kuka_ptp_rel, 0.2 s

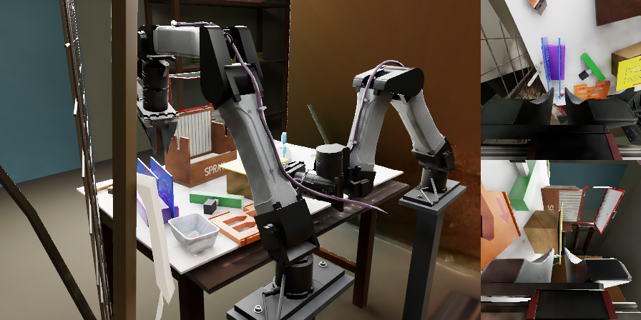R joints 74 130 53 73 66 -87, 275 41 84, 99 15 -3, 3 2 100, 23. L joints -4 121 123 -77 4 12, 427 278 169, 25 -8 -96, -29 -96 0, 24. Camera -345 777 427, 68 -67 -31, -71 -71 -1

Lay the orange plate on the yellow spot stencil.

R: PTP_REL {A1 -0.06, A2 0.01, A3 0.04, A4 -0.02, A5 -0.02, A6 0.00}
R: GRIP(23.9)
